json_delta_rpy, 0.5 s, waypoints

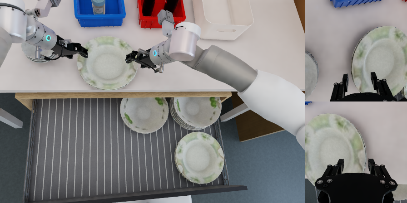R 507 119 75, 28 34 -90, -9 -92 -37, 47. L 527 308 72, 22 -39 -90, -10 -92 38, 47. Camera 150 195 728, 32 -18 -93, -5 -98 17

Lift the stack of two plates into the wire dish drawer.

{"right": {"position": {"x": 7.0, "y": 11.4, "z": -39.3}, "rotation": {"roll": -0.1, "pitch": 0.4, "yaw": -0.2}}, "left": {"position": {"x": 3.4, "y": -17.2, "z": -39.0}, "rotation": {"roll": -0.2, "pitch": 0.4, "yaw": 0.2}}}
